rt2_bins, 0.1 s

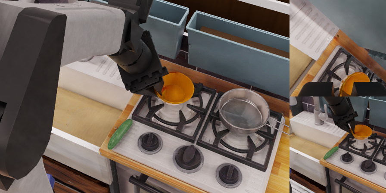R 356 -11 54, 48 -9 -87, 55 -74 38, 5. Camera -44 -174 613, 54 26 -80, 43 -90 0

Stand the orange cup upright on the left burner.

0 128 128 129 128 128 128 255
